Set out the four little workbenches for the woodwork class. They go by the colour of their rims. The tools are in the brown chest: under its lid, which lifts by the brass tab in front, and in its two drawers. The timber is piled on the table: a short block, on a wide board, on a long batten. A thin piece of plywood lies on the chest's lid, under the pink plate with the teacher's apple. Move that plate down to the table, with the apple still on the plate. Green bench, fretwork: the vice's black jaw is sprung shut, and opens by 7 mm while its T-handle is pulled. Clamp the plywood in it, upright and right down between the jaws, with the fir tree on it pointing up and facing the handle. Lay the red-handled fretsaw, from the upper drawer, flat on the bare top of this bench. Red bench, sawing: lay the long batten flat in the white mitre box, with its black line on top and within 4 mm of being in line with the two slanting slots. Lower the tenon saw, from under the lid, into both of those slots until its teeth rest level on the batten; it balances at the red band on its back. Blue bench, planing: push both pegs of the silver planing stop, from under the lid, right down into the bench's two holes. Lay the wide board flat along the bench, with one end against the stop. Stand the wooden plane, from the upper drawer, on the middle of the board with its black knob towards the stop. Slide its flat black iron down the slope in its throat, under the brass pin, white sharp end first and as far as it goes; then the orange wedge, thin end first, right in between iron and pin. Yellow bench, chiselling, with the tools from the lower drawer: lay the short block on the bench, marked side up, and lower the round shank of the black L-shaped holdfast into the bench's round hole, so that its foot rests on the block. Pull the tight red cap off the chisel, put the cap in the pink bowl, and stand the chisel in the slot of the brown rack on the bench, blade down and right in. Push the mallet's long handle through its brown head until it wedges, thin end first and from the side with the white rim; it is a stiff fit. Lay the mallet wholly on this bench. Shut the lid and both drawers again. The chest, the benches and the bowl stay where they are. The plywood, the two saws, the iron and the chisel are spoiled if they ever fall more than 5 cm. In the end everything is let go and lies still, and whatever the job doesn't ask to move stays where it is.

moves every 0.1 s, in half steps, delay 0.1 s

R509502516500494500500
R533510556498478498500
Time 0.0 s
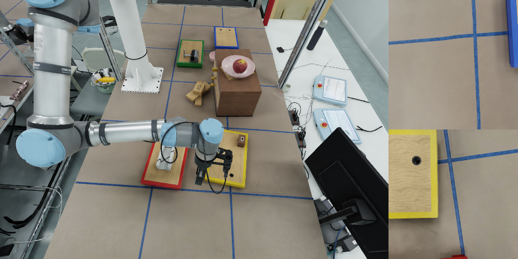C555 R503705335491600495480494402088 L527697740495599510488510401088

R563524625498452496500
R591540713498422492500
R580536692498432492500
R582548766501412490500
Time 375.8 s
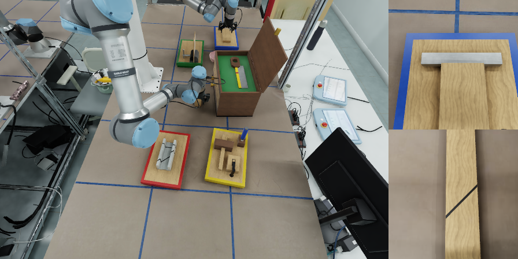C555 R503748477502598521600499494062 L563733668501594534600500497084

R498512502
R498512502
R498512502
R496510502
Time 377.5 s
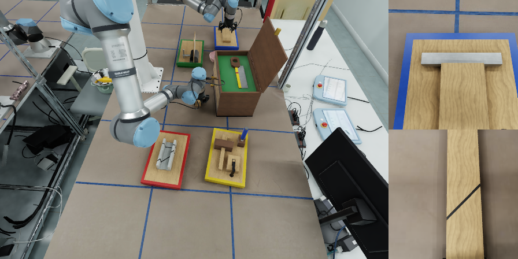C555 R503750477501598521600500494042 L563733668501594534600500497084

R500500498500500500460
R500498498500500500460
R500498500
R500498500
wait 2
R502488500
R502478500
R502468500
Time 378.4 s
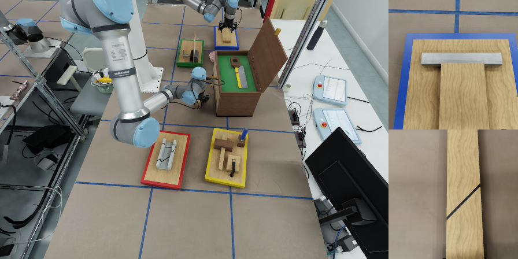C555 R503750477501598520600500494042 L563733668501594534600500497084

R502460500
R500464500
R500462500
R500462500
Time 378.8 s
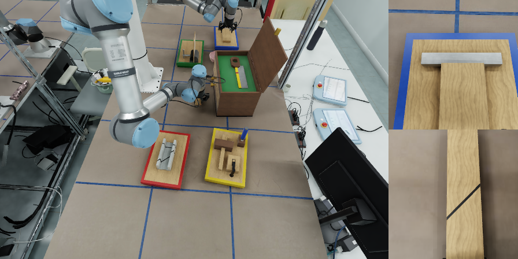C555 R503746477501598520600500494042 L563733668501594534600500497084

R500470502
R500478502
R500488502
R500494500
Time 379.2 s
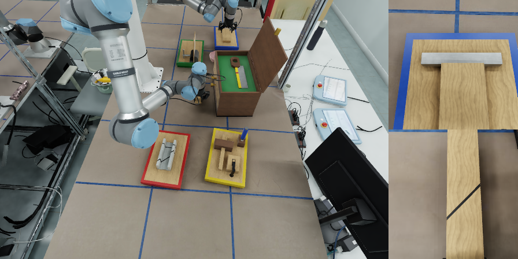C555 R503742477501598520600500494042 L563733668501594534600500497084

hold
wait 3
R505498482
R514496429498498500490
R526490352494498500490
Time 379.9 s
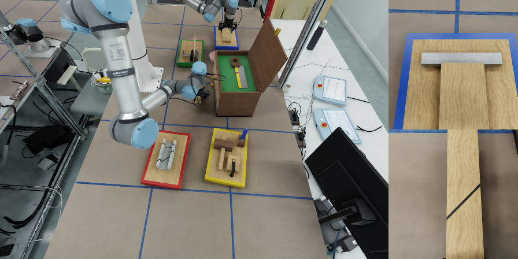C555 R503741476501598520600500494042 L563733668501594534600500497084

R531478260490498501490
R527480288490500501490
R515466223490500501490
R507470289492500500490
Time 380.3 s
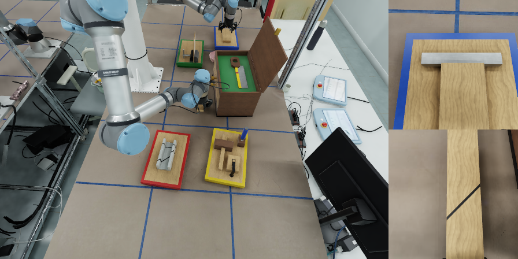C555 R507740454501599517600500495042 L563733668501594534600500497084

R488454226492502500490
R485462289494502500490
R455442226494502502490
R459452290
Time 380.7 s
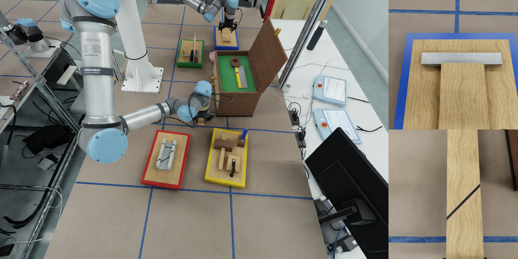C555 R506735425501599514600500495042 L563733668501594534600500497084

R422432238498504502490
R433446301
R393428261502506502490
R413444322
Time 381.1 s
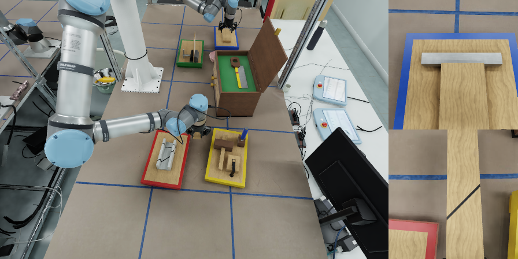C555 R500728396500599512600501493042 L563733668501594534600500497084

R373430296504506500490
R339420294508508500490
R363436339506506500490
R342432350510508497490
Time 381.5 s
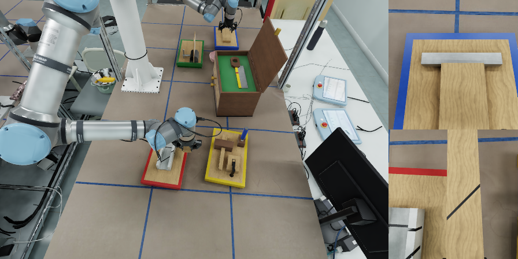C555 R486720371500599514600501491042 L563733668501594534600500497084

R339438376512508497490
R346444398512508495490
R372456425510506495490
R411470455508504498490
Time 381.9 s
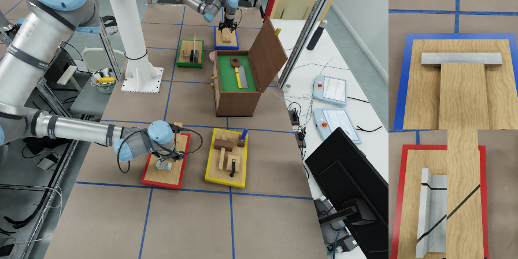C555 R467712355502598518599501488042 L563733668501594534600500497084

R447482475
R471490487
R486496495
R494500498
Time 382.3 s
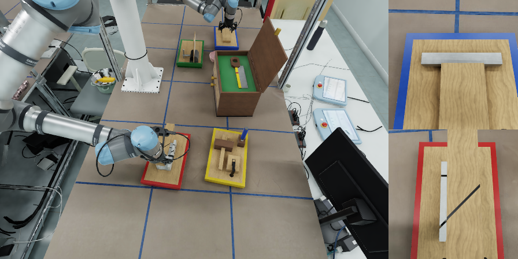C555 R459709351503598520599500486042 L563733668501594534600500497084

hold
hold
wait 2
R500512500
R500524500
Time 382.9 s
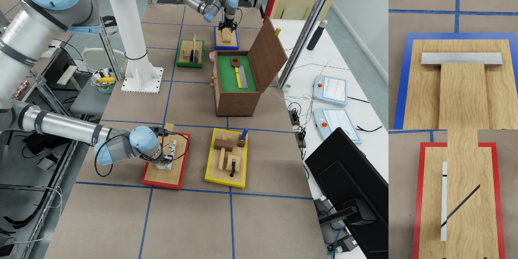C555 R458709350503598521599500486042 L563733668501594534600500497084

R500534500
R500542502
R500538502
R500540502
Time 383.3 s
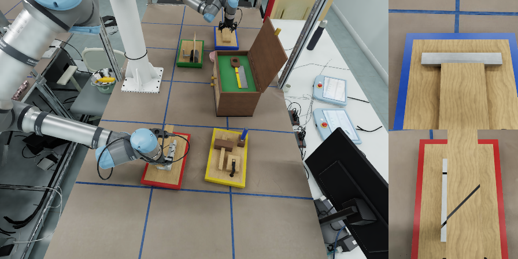C555 R458713350502598521599500486042 L563733668501594534600500497084

R500538502
R500538502
R502530502
R502528502
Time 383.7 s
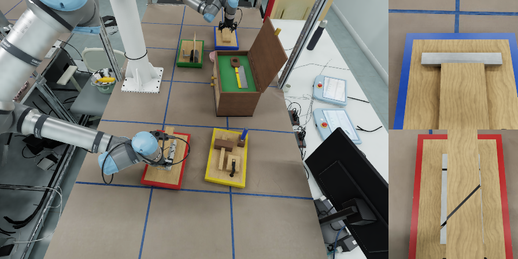C555 R458717351502598521599500486042 L563733668501594534600500497084

R502526502
R502526502
R502526502
R502522502
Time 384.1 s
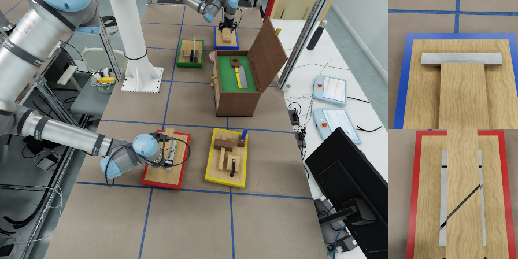C555 R458721351502598521599500486042 L563733668501594534600500497084

R502520500
R502520500
R502518500
R502518502
